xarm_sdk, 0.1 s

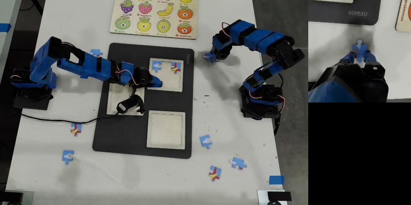R 143 -208 28, 4 4 -100, 100 5 4, 26. L 34 -39 28, 8 -87 -48, -5 48 -88, 2. Camera -266 -31 681, 33 1 -94, 7 -100 2
right.set_servo_cartesian([143.1, -208.3, 28.0, 177.6, -1.9, 93.0])
right.set_gripper_position(194)
left.set_servo_cartesian([33.8, -39.4, 27.9, -118.9, -0.1, -174.6])
left.set_gripper_position(12)

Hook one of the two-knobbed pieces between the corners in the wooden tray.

right.set_servo_cartesian([143.6, -179.7, 41.9, 178.1, -1.8, 91.0])
right.set_gripper_position(149)
left.set_servo_cartesian([34.4, -33.3, 17.2, -118.9, -0.1, -174.4])
left.set_gripper_position(10)
